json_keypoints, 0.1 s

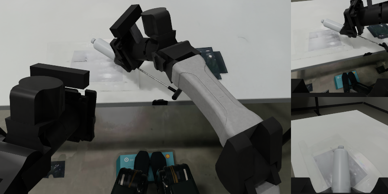R 571 98 105, 52 74 -43, 84 -54 9, 34. L 337 167 157, 80 -16 -58, -20 -98 0, 42. Camera 65 33 639, 57 -1 -82, -1 -100 0
{"right": {"points": [507.7, 9.2, 156.4, 547.8, 112.5, 102.9, 593.3, 83.1, 107.9]}, "left": {"points": [241.7, 186.1, 227.0, 331.0, 136.4, 157.0, 343.5, 196.8, 157.1]}}

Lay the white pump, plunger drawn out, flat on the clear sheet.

{"right": {"points": [509.7, 8.3, 131.6, 543.4, 106.7, 68.2, 580.9, 91.5, 78.2]}, "left": {"points": [241.5, 185.8, 226.0, 329.9, 135.4, 155.3, 342.6, 196.0, 155.1]}}
